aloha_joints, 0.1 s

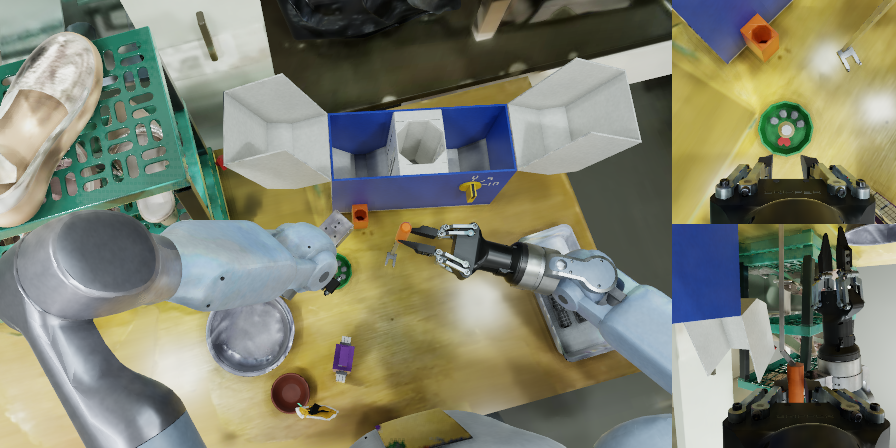R joints -77 34 12 106 -133 -26 38, 373 -98 263, 47 88 7, -88 47 0, 18. L joints 133 77 -65 -106 -124 27 -18, 377 44 79, 7 -9 -99, -84 -54 0, 31. Camera 170 71 1178, 26 -7 -96, -26 -97 0
[2.318, 1.340, -1.141, -1.843, -2.160, 0.470, -0.312, 0.30, -1.352, 0.599, 0.214, 1.858, -2.322, -0.450, 0.671, 0.17]

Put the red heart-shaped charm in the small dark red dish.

[2.325, 1.348, -1.144, -1.831, -2.160, 0.474, -0.307, 0.29, -1.373, 0.604, 0.238, 1.860, -2.321, -0.446, 0.687, 0.00]
